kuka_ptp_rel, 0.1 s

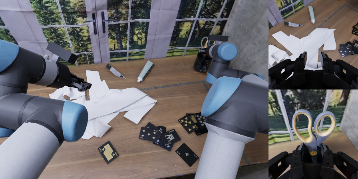R joints -210 -36 68 -173 -78 -9, 896 -551 137, 76 -21 -61, -26 -97 0, 37. L joints -201 -90 108 -141 -104 20, 578 115 324, 41 -41 -82, -70 -71 0, 32. Camera 163 -4 775, 62 -10 -78, -15 -99 0

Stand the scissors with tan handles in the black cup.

R: GRIP(50.4)
L: GRIP(32.0)
